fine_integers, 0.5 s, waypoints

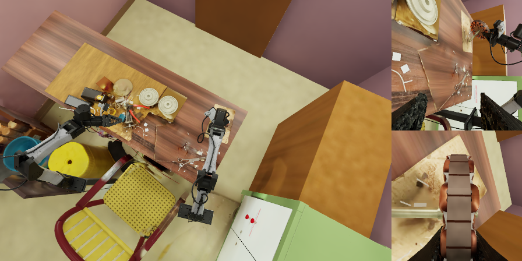R 581 -435 125, 53 -12 -84, 64 -59 49, 24. L 417 132 211, 34 -84 -41, -11 -47 88, 55. Camera 202 -363 1273, 24 5 -97, 23 -97 0
58115,-43505,12486,24479,11776,6280,2403,41670,13247,21126,20162,1061,4290,5488

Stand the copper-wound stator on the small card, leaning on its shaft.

59064,-42400,7930,24427,12706,6839,0,41668,13241,21139,20162,1065,4283,5531
